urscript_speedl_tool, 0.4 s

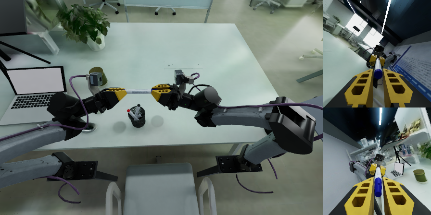R -14 392 297, -93 -35 8, -6 37 93, 13. L -124 394 291, 93 -27 26, 3 -64 -77, 15. Camera 728, 2 86 50, 100 -3 0

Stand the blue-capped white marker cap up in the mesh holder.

speedl(in_tool([0.005, -0.007, -0.008, 0.00, -0.01, 0.00]), a=5) # right
rq_move(247) # right
speedl(in_tool([0.001, 0.000, -0.001, 0.00, 0.00, 0.00]), a=5) # left
rq_move(106) # left
